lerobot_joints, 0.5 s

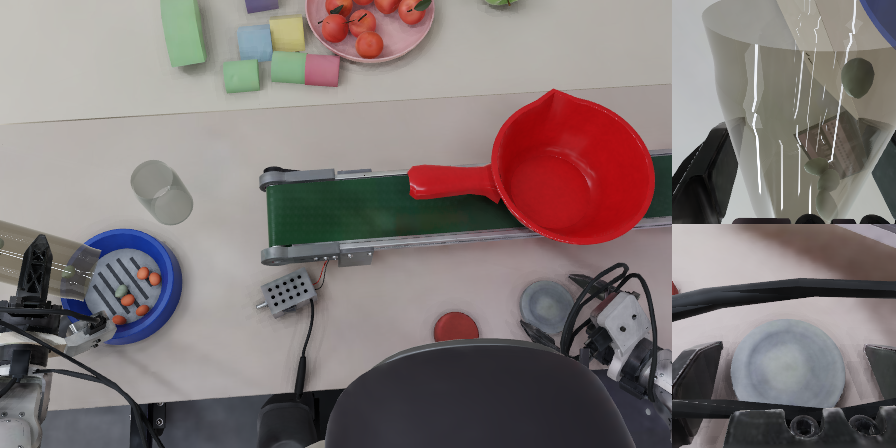R joints 16 -51 16 19 35 -31 38, 190 -230 15, 67 55 -49, 63 -77 0, 85. L joints 13 58 1 25 60 -9 33, 270 381 98, 99 3 -16, -15 47 -87, 64. Camera 75 50 730, 32 -2 -95, -6 -100 0
{"right_j1.pos": 16.0, "right_j2.pos": -50.9, "right_j3.pos": 16.1, "right_j4.pos": 19.0, "right_j5.pos": 35.2, "right_j6.pos": -31.3, "right_j7.pos": 38.0, "right_grip.pos": 100, "left_j1.pos": 12.7, "left_j2.pos": 58.5, "left_j3.pos": 1.0, "left_j4.pos": 24.7, "left_j5.pos": 60.1, "left_j6.pos": -9.3, "left_j7.pos": 32.6, "left_grip.pos": 75}

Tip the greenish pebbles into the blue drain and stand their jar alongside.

{"right_j1.pos": 39.8, "right_j2.pos": -68.5, "right_j3.pos": 2.7, "right_j4.pos": -4.6, "right_j5.pos": 47.6, "right_j6.pos": -28.2, "right_j7.pos": 34.4, "right_grip.pos": 100, "left_j1.pos": 16.9, "left_j2.pos": 55.4, "left_j3.pos": 0.4, "left_j4.pos": 16.7, "left_j5.pos": 73.3, "left_j6.pos": 7.8, "left_j7.pos": 36.1, "left_grip.pos": 27}
